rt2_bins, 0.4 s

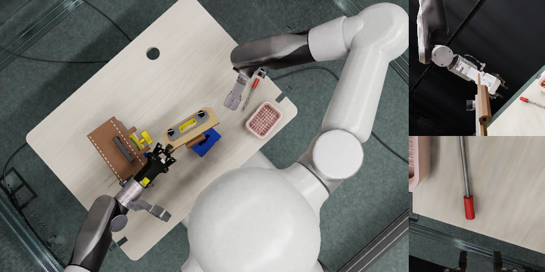R 291 -350 97, -4 -21 -98, 95 30 -10, 30. L 277 31 234, 12 -98 -13, -65 2 -76, 5. Camera 182 -22 1421, 5 -4 -100, -67 -74 0

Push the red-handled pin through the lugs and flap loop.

0 122 131 116 127 133 137 148 128 128 128 128 128 128 255
